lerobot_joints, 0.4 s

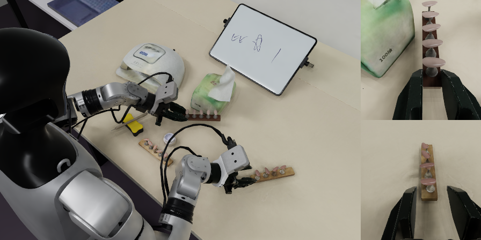R joints -14 -28 12 -12 52 22 -67, 326 -260 40, 71 -57 -42, -63 -78 1, 33. L joints -44 18 -28 14 -18 36 -27, 366 -17 42, 50 -70 -50, -81 -58 -1, 17. Camera -57 -358 739, 46 39 -80, 63 -77 -1
{"right_j1.pos": -14.1, "right_j2.pos": -28.0, "right_j3.pos": 11.7, "right_j4.pos": -11.9, "right_j5.pos": 52.2, "right_j6.pos": 22.2, "right_j7.pos": -67.4, "right_grip.pos": 40, "left_j1.pos": -44.4, "left_j2.pos": 18.2, "left_j3.pos": -27.8, "left_j4.pos": 14.0, "left_j5.pos": -17.9, "left_j6.pos": 35.8, "left_j7.pos": -27.2, "left_grip.pos": 21}

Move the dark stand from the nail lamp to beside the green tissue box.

{"right_j1.pos": -14.1, "right_j2.pos": -28.0, "right_j3.pos": 11.7, "right_j4.pos": -11.9, "right_j5.pos": 52.2, "right_j6.pos": 22.2, "right_j7.pos": -67.4, "right_grip.pos": 42, "left_j1.pos": -49.4, "left_j2.pos": 13.4, "left_j3.pos": -29.6, "left_j4.pos": 38.6, "left_j5.pos": -14.9, "left_j6.pos": 17.3, "left_j7.pos": -33.0, "left_grip.pos": 4}
